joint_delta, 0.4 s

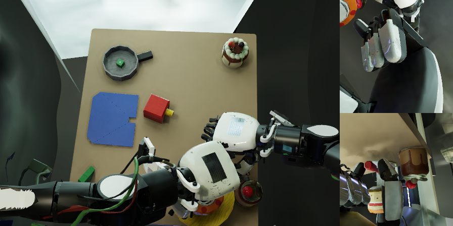R joints -44 -61 72 -65 47 3, 329 -121 18, -74 43 -51, -50 -86 1, 25, tips 43 99 65, 46 48 71, 22 75 5, 35 74 -9, 46 75 -28. L joints 8 -72 29 55 28 5, 252 -72 143, -54 -34 -77, 53 -85 0, 52, tips 37 -113 74, 39 -36 77, 22 -73 14, 36 -74 -2, 50 -73 -16. Camera 174 10 870, 31 -1 -95, 5 -100 3

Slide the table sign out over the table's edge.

R515507504479504526508t500500500i500500500 L500500500500500500508t500499500i500501500
